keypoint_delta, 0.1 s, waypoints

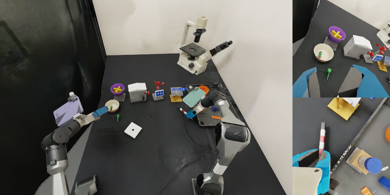R 296 827 548, -24 93 28, 79 2 61, 11. L -261 590 445, 17 47 86, 88 -46 8, 105. Camera 858, -1 75 66, 100 1 0

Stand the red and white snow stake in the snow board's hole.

R501487498511500512494498498 L500501499503497501495501500
